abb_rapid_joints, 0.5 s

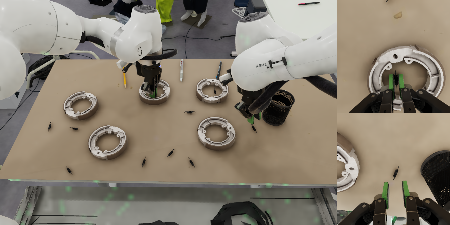R joints 81 -5 -58 -135 -13 119 4, 415 -270 57, -14 -20 -97, 52 -85 10, 21. L joints -9 30 -23 -99 15 126 -107, 573 78 16, -1 0 -100, 92 -39 -1, 6. Camera -124 -6 705, 66 2 -75, 1 -100 -2
T_ROB_R: MoveAbsJ [80.7,-5.3,-57.7,-134.5,-13.3,119.2,4.3], vmax, fine, tool0;
T_ROB_R: g_MoveTo 21.3;
T_ROB_L: MoveAbsJ [-9.3,30.0,-23.4,-99.0,15.0,125.5,-106.5], vmax, fine, tool0;
T_ROB_L: g_MoveTo 6.2;

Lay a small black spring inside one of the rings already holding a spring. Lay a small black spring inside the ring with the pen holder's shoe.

T_ROB_R: MoveAbsJ [80.2,-1.6,-58.2,-137.0,-10.6,124.1,1.9], vmax, fine, tool0;
T_ROB_R: g_MoveTo 32.4;
T_ROB_L: MoveAbsJ [-9.1,28.2,-23.8,-98.2,14.0,123.2,-106.4], vmax, fine, tool0;
T_ROB_L: g_MoveTo 21.2;
